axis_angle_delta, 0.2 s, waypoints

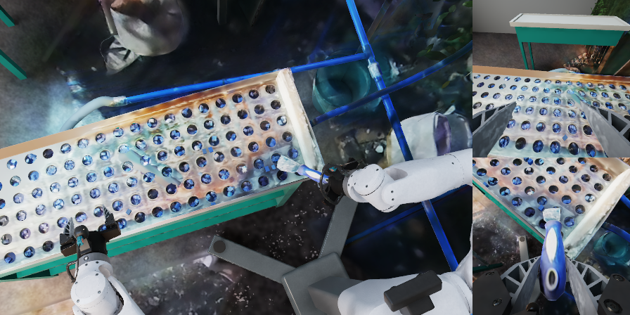R 363 -19 157, 37 21 -90, 53 -85 2, 30. L 501 589 265, 82 -1 -57, -1 -100 0, 83. Camera 251 293 1465, 20 -8 -98, -39 -92 0

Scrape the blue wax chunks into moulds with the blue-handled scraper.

right position: -0.8 2.8 0.3; rotation: -0.09 -0.27 0.96 0.5; gripper: 0.0
left position: 0.0 0.0 0.0; rotation: 0.12 -0.01 -0.99 0.9
